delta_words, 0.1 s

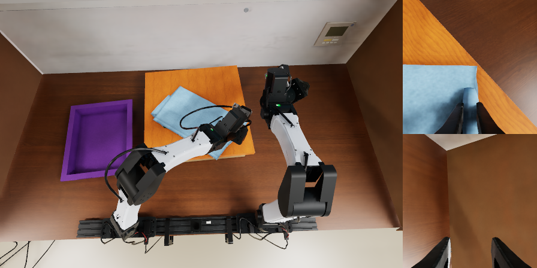R 347 640 470, 79 31 53, 41 -91 -8, 34. L 144 787 388, 49 71 51, 80 -13 -58, 12. Camera 918, -1 91 42, 100 1 0

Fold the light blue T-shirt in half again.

R right 0 tipaway 0 open 1 L left 16 up 37 away 10 tipnear 4 ccw 2 tipright 5 close 12
